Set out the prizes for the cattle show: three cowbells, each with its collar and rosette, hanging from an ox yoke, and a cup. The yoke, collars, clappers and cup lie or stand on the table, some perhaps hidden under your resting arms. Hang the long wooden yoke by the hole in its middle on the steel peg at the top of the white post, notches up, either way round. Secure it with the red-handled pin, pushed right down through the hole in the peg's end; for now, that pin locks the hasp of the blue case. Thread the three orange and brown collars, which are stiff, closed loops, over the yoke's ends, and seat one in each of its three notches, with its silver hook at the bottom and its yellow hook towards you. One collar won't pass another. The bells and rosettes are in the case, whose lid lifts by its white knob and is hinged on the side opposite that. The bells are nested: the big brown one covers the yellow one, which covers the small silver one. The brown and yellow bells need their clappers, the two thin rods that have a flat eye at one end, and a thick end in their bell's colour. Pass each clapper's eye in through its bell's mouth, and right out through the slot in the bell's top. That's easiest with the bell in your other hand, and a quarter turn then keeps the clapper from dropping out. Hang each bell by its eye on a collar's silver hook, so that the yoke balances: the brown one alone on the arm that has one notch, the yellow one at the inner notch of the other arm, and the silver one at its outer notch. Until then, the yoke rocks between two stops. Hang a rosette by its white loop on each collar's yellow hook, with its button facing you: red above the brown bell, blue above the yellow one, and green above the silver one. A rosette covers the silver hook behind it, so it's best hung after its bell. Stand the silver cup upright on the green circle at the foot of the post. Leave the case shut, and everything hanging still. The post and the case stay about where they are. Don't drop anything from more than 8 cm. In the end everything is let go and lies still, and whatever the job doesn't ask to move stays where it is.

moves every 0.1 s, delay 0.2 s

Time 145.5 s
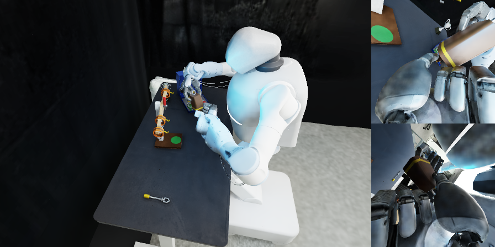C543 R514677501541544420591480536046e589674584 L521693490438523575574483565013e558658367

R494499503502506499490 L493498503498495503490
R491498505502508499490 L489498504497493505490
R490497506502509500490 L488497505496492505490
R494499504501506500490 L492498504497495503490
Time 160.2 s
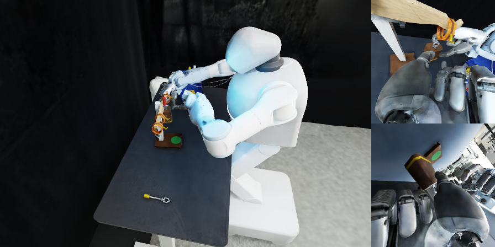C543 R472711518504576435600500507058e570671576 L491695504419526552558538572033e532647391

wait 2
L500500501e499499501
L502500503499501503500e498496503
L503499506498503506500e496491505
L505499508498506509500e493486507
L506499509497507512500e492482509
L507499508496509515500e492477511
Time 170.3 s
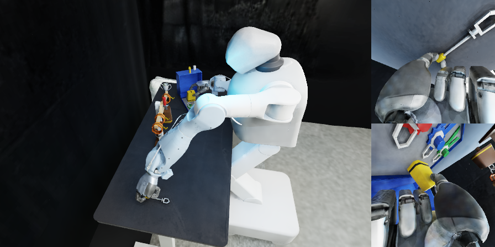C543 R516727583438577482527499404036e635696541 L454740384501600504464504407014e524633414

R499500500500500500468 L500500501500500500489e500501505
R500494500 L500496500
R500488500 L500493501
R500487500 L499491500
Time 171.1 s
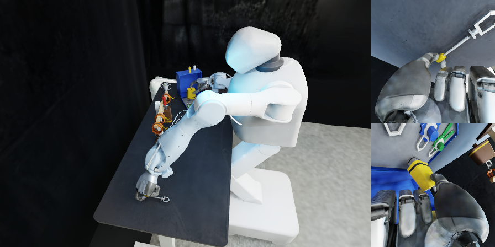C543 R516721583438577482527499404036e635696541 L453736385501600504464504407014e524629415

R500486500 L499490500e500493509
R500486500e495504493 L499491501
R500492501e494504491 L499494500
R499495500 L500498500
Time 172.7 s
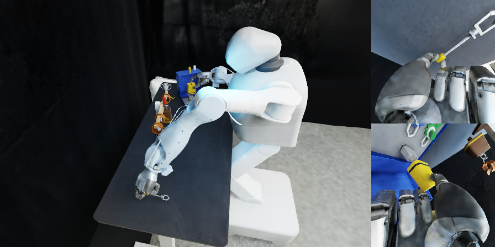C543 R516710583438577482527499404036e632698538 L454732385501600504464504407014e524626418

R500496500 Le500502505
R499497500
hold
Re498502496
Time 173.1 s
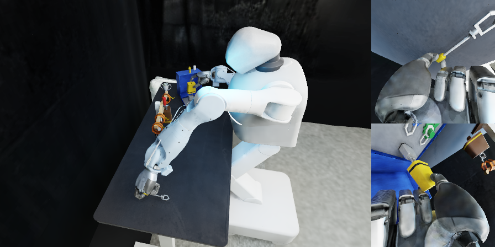C543 R516708583438577482527499404036e631698538 L453732385501600504464504407014e524626418

Re498502496
hold
hold
hold
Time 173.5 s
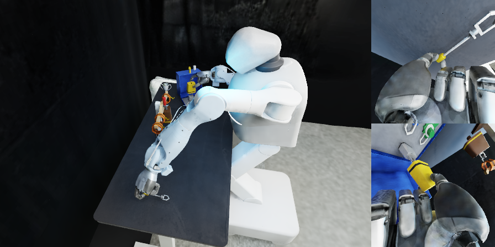C543 R516708583439577482527499404036e631699537 L454732385501600504464504407014e524626419

L503500505503498500490e500497500
L514501521511492498490e501487499
L526499544522486496490e503474497
L535492566529482494490e506464496
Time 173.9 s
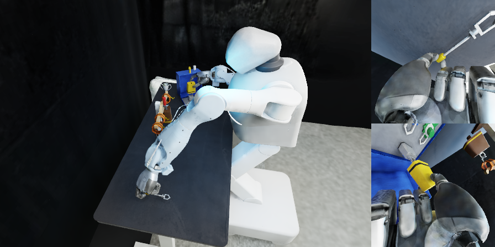C543 R516708583438577482527499404036e631699537 L457733389502599512470512405014e525622418

L540482585533482492490e509459495
L542471597535483491490e512457495
L542462598534486491490e515459495
L540458588530490492490e516464495
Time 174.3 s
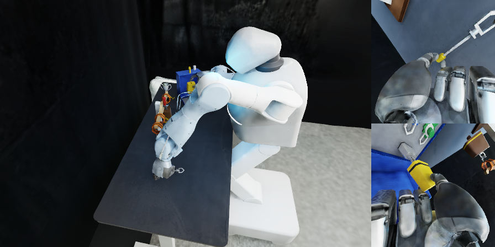C543 R516708583438577482527499404036e631699537 L475726425504581559500559419014e528608417

L533462568523493493490e514472496
L519474539513496496490e509483497
L507490514504498498490e504493498
L500498502
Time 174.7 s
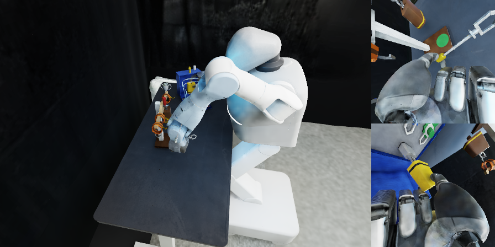C543 R516708583438577482527499404036e631699537 L489712453504556583515581444014e533596415

hold
hold
hold
L503503503501499499490e499503498
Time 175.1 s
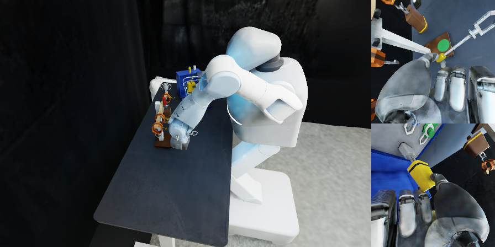C543 R516708583438577482527499404036e631699537 L489711454503556583516581444014e533596414

L512511513505497495490e495511493
L523520526510494490490e490523488
L531525536513490485490e488533482
L538526541515487480490e488542478
L540523543517484477490e491548474
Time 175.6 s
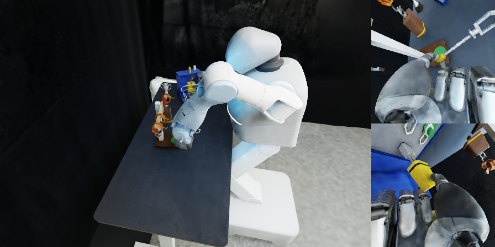C543 R516708583438577482527499404036e631699537 L498718464502544590532585458014e530605409

L537517541517481475490e496552472
L532511536516479473490e502553470
L525507528515479474490e508552470
L518504519514479474490e513549470
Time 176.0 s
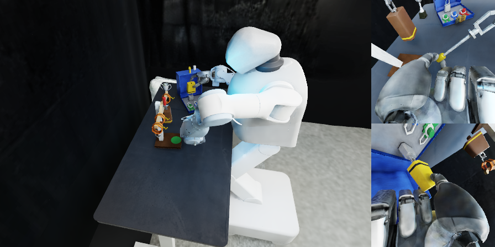C543 R516708583438577482527499404036e631699537 L514725483488522597570571492014e529625398

L510502509512480476490e517542472
L504501502510482479490e519535475
L500501497508485483490e518527480
L499502495506489488490e514519485
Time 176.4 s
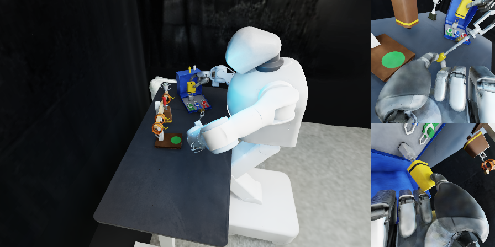C543 R516708583438577482527499404036e631699537 L518726488465512593587541527014e534642387

L499502496503493493490e509510492
L500501499501497497490e503504497
hold
hold
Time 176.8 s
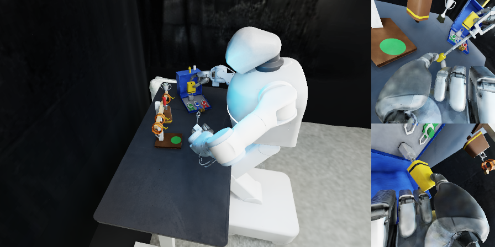C543 R516708583438577482527499404036e631699537 L518726487456512589588528539014e538649382

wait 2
R496497495500497501490e499500502
R483489480500490504490e494501508
R469478460500480508490e487501517
R462468440501471511490e482501524
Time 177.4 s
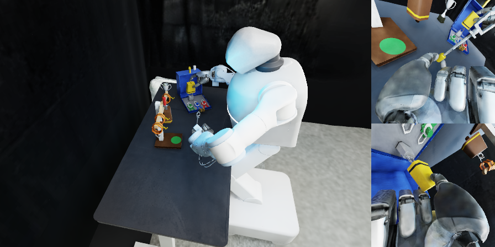C543 R512706579438575478534500406036e629699540 L518726487456512589588528539014e538649382

R465463425502465512490e477499529
R475461414502460512490e473496533
R490463411502457511490e471493535
R506468413502455509490e470489536
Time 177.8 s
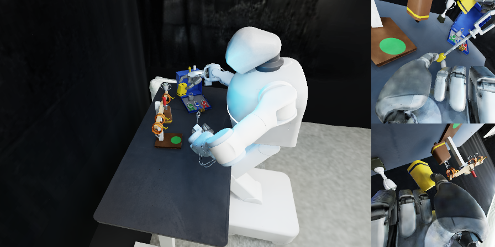C543 R498691547445565447576511436036e620698551 L518726487456512589588528539014e538649382

R521475422503457506490e471485536
R533483435503459504490e474482534
R539490451503463501490e478481530
R539495467503469499490e482481526
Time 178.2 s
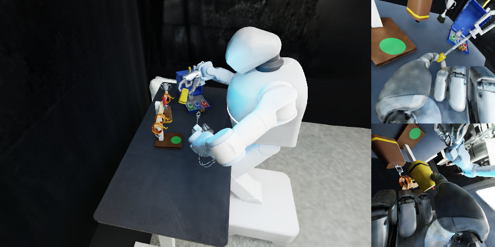C543 R505679512484563424598522497036e609693566 L518726487456512589588528539014e538649382

R535498479502474498490e486483521
R527499488501482498490e491487515
R516499494501490499490e496492509
R506500498500496499490e498497503
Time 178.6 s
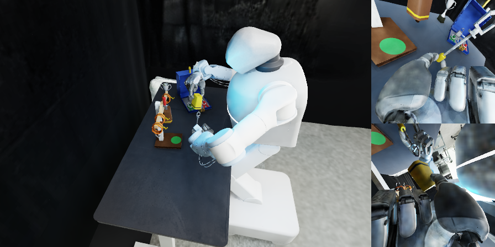C543 R520678501515565425592519535036e602686575 L518726487456512589588528539014e538649382

hold
hold
hold
hold
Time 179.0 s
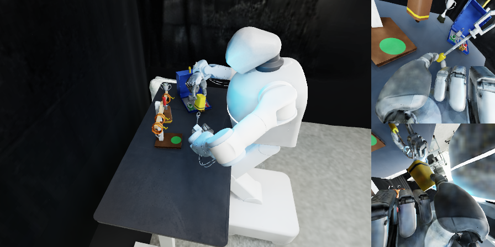C543 R522678500518565426590519538036e601685576 L518726487456512589588528539014e538648382

L500494501499502500490
L501488502499503499490
L500486502499503499490
L500489501
L500489501
L501488502
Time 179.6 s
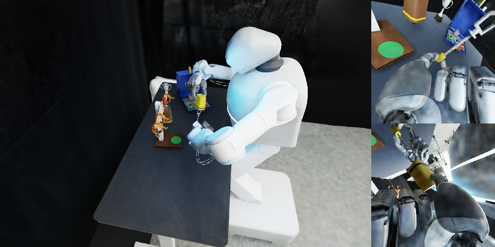C543 R522678500518565426590519538036e601685576 L518721488460514591590528535014e538646381

L500487502
L500486502
L500486503
L500487503e504500494
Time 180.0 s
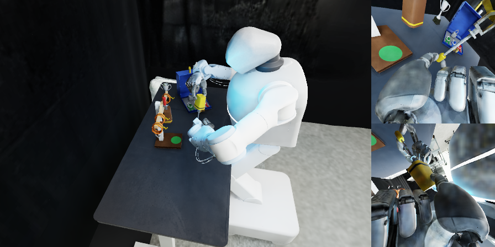C543 R522678500518565426590519538036e601685576 L519716489460514591590527535014e538644380

L501487502e505500494
L502487501
L500486502
L500487502
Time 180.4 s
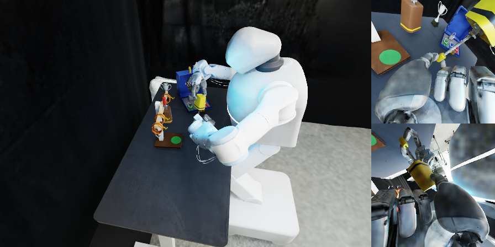C543 R522678500518565426590519538036e601685576 L520710490460514591590527535014e539642378

L500487503
L500487503
L500490502
L500492501
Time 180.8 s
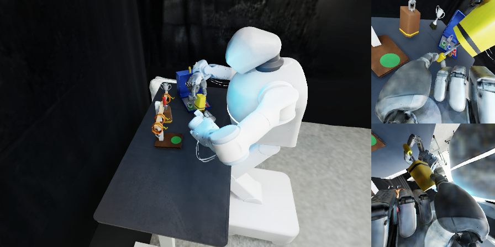C543 R522678500518565426590519538036e601685576 L520704491460514591590527535014e540640377

L500493501
L500494501e503503497
L500493501e503503497
L500492502
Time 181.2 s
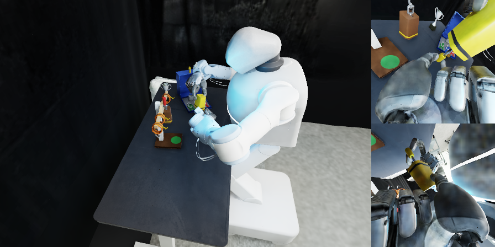C543 R522677500518564426590519539036e601685576 L520702491460515590589528535014e540639376

R499502501 L500490503
R499502501 L500489503
R499503501 L500491503
R499505501 L500492503
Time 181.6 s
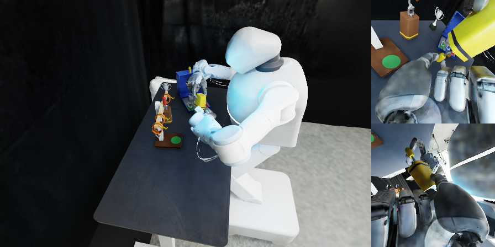C543 R522676500518564425590520539036e601685576 L521701491460516590589528535014e541639375

R499505501 L499493503
R499505501 L499493504
R499505501 L500493504
R498505501 L500493503
R498506501 L499494503
R499506501 L499494503
R499506502 L500494503
R499506502 L500494503
R499506501 L500495503
R499506501 L500495503
R499506501 L499494503
R499506501 L499494503
R498506501503501499490 L500495503
R498506501503501499490 L500494503
R499506502 L500494503
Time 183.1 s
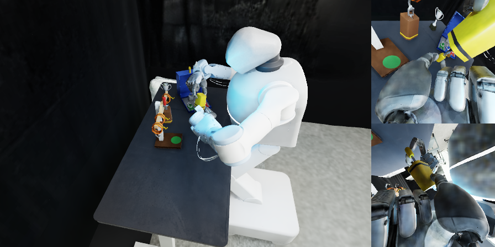C543 R522676500518564425590521539036e601685576 L521701491460516590589528535014e541639375

R499506502 L499499502
R499506501 L499504501
R499506501 L499504500
R499505501 L499505499
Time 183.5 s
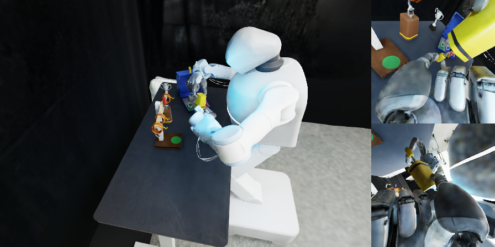C543 R522676500518564426590520539036e601684576 L520701491460515590589528535014e541639375

R499504501 L499507499
R499502501 L499508499
L500506498
L500505500
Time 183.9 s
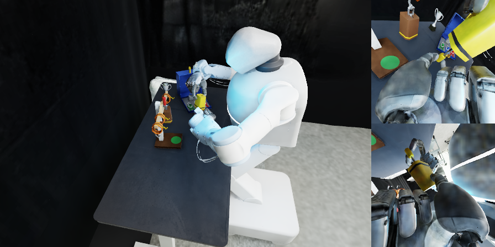C543 R522678500518565427590518539036e601684576 L520703492460513591589527535013e540640376

L498504502
L499500501
L500497500
L500496500
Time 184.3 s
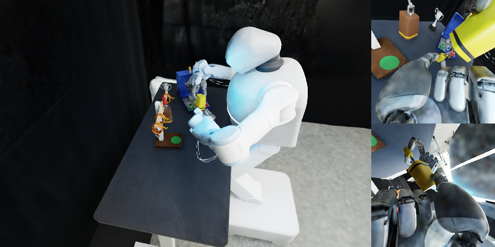C543 R522678500518565427590518539036e601684576 L520703492460513591590527535013e540641376

L500495501e503503497
L500494501e503504497
R500502500 L501494501
R500503500 L501492502
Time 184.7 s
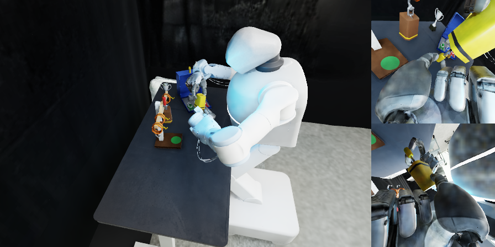C543 R522677500518565426590519539036e601684577 L520702492460515590589528535013e541641376

R500504501 L501491503
R499504501 L500492503
R499505501 L500494503
R499506501 L500494503
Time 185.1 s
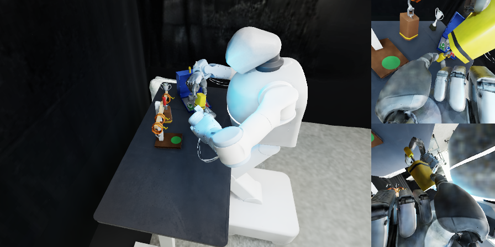C543 R522676500518564425590520539036e601684576 L520701492460516590589528535013e541641375

R499506501 L500495503
R499506501 L500495503
R499506501 L500494503
R499506501 L500494503
R499506501 L500495503
R499506501 L500495502
R499506501 L500495502
R499506501 L500495503
R499506501 L500494503
R499506501 L500494503
R499506501 L500500502
R499506501 L499504501
R499506501 L499503501
R500504501 L500505500
R500503501 L500507499
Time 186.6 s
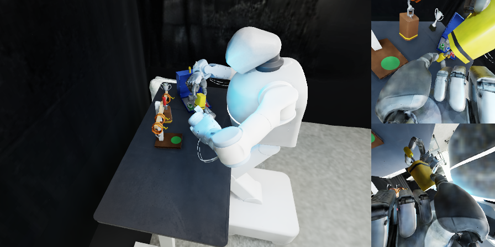C543 R522676500518565426590520539036e601684576 L520701492460515590589528535013e541642376

R500503501 L499509498
L499507498
L502503496
L503502494
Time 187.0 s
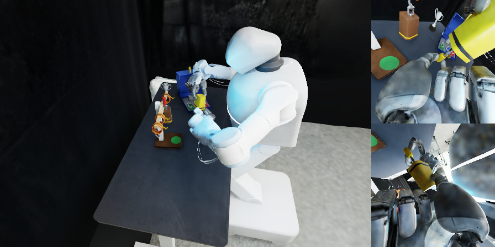C543 R522678500518565427590518539036e601684577 L519703492460513591589527535013e541642376

L501502494
L501499497
L501497499
L500496499
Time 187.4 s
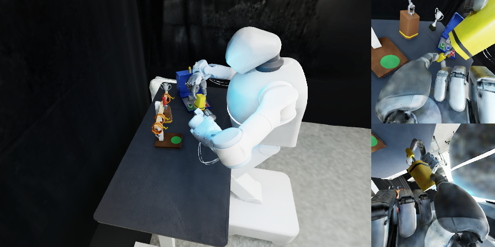C543 R522678500518565427590518539036e601684577 L521703491460513591590527535013e542642375

L500496500
L500497500e503503498
L500497500e503503497
L500497499
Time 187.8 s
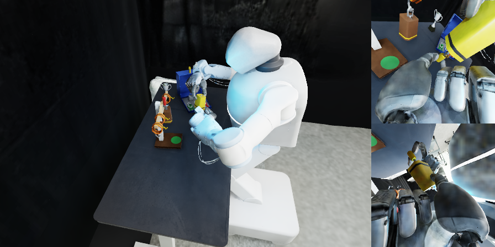C543 R522678500518565427590518539036e601684577 L521700492460513591589527535013e542641374

L501495500
L500497500
L500502499
L500503499
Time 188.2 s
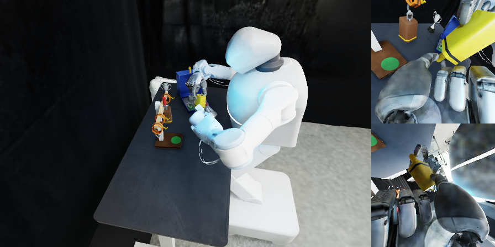C543 R522678500518565427590518539036e601684577 L521698492460513591589527535013e543641373

L500503499
L500503499
L500502498
L500502499
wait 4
L500496500
L501493502
L501490503
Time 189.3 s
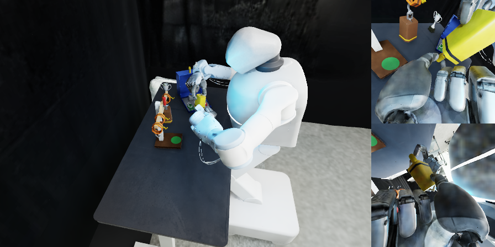C543 R522678500518565427590518539036e601684577 L521698492460514591589528535013e543641373

L501490502
L501490502
L500491503
L500494502
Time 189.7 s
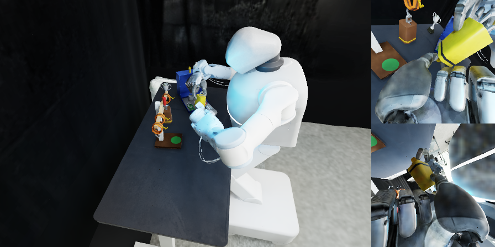C543 R522678500518565427590518539036e601684577 L521694492460514591589528535013e543640373

L500497501
L500498501
L500497501
L500497501
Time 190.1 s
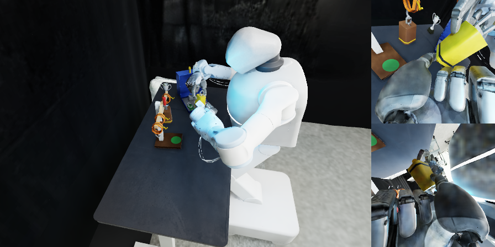C543 R522677500518565426590519539036e601684577 L521693493460515590589528535013e543640373

L500498501
L500498501
L500498501
hold
hold
L500498501
L500497501
L500497501
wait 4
